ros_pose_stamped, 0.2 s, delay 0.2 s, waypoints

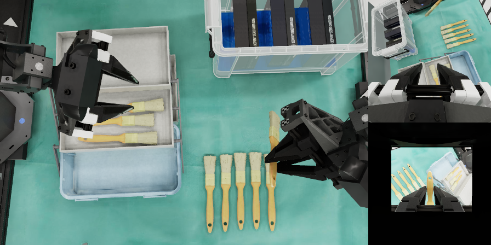R -111 -133 237, -32 72 -62, 56 67 48, 13. L -4 102 266, 0 -73 -68, -96 20 -21, 35. Camera -150 0 799, 18 3 -98, 1 -100 -2
right_pose: {position: {x: -0.1114, y: -0.1328, z: 0.2374}, orientation: {x: -0.218, y: -0.874, z: -0.343, w: 0.267}}
right_gripper: {position: 0.0135}
left_pose: {position: {x: -0.0036, y: 0.1017, z: 0.2664}, orientation: {x: 0.548, y: -0.736, z: 0.318, w: 0.239}}
left_gripper: {position: 0.0353}

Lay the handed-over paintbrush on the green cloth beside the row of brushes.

right_pose: {position: {x: -0.1376, y: -0.1539, z: 0.2068}, orientation: {x: -0.187, y: -0.907, z: -0.289, w: 0.245}}
right_gripper: {position: 0.0000}
left_pose: {position: {x: -0.0071, y: 0.1196, z: 0.2552}, orientation: {x: 0.606, y: -0.738, z: 0.228, w: 0.192}}
left_gripper: {position: 0.0356}
